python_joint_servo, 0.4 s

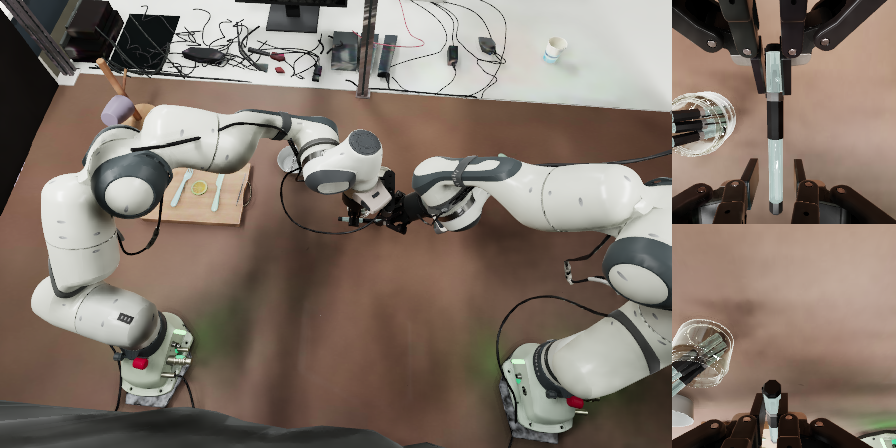R joints 27 11 20 -135 82 156 59, 362 -75 140, -2 64 -77, -100 -2 0, 14. L joints -14 34 -49 -104 31 123 15, 361 6 146, -1 1 -100, -100 0 1, 33. Camera -146 23 1168, 43 3 -90, 8 -100 1
right.servo_j([0.473, 0.196, 0.344, -2.359, 1.423, 2.721, 1.037])
right.gripper.move(0.014)
left.servo_j([-0.237, 0.596, -0.855, -1.818, 0.537, 2.150, 0.263])
left.gripper.move(0.033)

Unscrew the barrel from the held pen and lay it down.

right.gripper.move(0.000)
left.servo_j([-0.251, 0.614, -0.836, -1.822, 0.559, 2.173, 0.250])
left.gripper.move(0.000)
